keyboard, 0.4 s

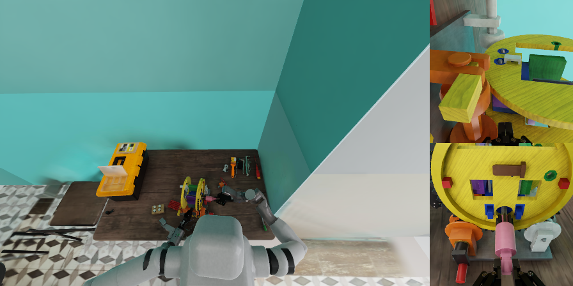R -9 1081 406, -86 49 12, 13 0 99, 14. L -162 1085 342, 39 13 91, -2 -99 15, 0. Camera 1192, -1 77 64, 100 1 0

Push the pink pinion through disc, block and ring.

R> a8 w1 x14
